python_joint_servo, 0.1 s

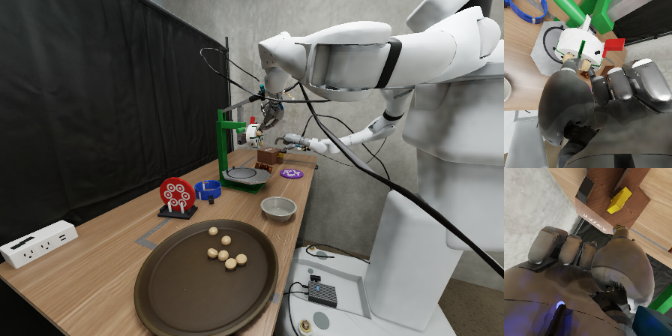R joints -82 -46 -8 -111 -54 -37 -22, 527 -420 126, 75 -16 -64, -55 38 -74, 50, tips -25 -126 246, -21 -187 246, -3 -140 142, 17 -141 135, 35 -148 125. L joints -13 52 57 -114 75 -57 1, 523 5 302, 76 -8 -64, -11 -99 0, 16, tips -56 153 220, -57 180 223, -30 149 127, -9 151 124, 10 157 116. Camera 279 780 407, 33 -88 -34, -94 -35 -1
right.servo_j([-1.433, -0.804, -0.141, -1.938, -0.949, -0.650, -0.391])
right.gripper.move(0.050)
right.move_thumb(-0.025, -0.126, 0.246)
right.move_index(-0.021, -0.187, 0.246)
right.move_middle(-0.003, -0.140, 0.142)
right.move_ring(0.017, -0.141, 0.135)
right.move_little(0.035, -0.148, 0.125)
left.servo_j([-0.233, 0.909, 1.003, -1.996, 1.317, -0.996, 0.013])
left.gripper.move(0.016)
left.move_thumb(-0.056, 0.153, 0.220)
left.move_index(-0.057, 0.180, 0.223)
left.move_middle(-0.030, 0.149, 0.127)
left.move_ring(-0.009, 0.151, 0.124)
left.move_little(0.010, 0.157, 0.116)

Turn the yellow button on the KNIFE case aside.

right.servo_j([-1.425, -0.801, -0.146, -1.927, -0.947, -0.647, -0.392])
right.gripper.move(0.053)
left.gripper.move(0.000)
